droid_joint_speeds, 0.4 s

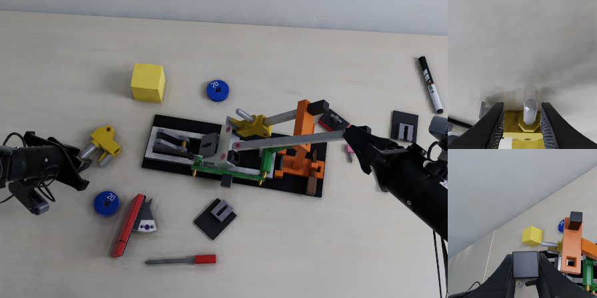R joints -2 63 -46 76 42 -31, 315 -174 320, 72 61 -32, 16 -59 -79, 17. L joints 20 107 -45 -68 32 -66, 354 321 31, 45 -34 -82, 58 82 -2, 31. Camera -1 -14 951, 40 4 -91, 10 -99 0

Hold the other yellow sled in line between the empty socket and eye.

[0.00, 0.00, 0.00, 0.00, 0.00, 0.00, 1.00, -0.05, 0.08, -0.01, -0.15, -0.05, 0.12, 0.68]
